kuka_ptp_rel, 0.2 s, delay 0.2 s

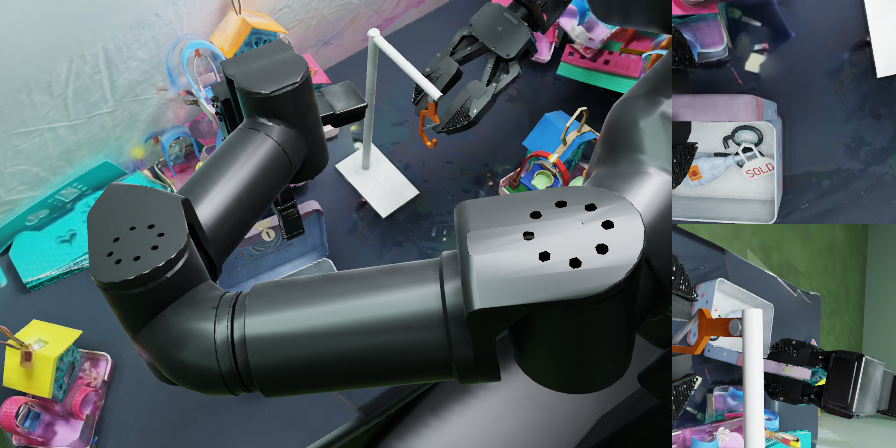R joints 64 -129 -19 -122 -64 -22 9, 309 -38 270, 6 86 -50, 99 -9 -4, 24. L joints -76 46 -99 -114 -4 52 -75, 376 182 172, -13 5 -99, -94 31 14, 19. Camera -22 469 1084, 33 -33 -89, -70 -71 0

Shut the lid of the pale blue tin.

R: GRIP(16.9)
L: PTP_REL {A1 3.47, A2 6.22, A3 -1.49, A4 -9.37, A5 -4.57, A6 3.35, A7 8.35}
L: GRIP(12.7)
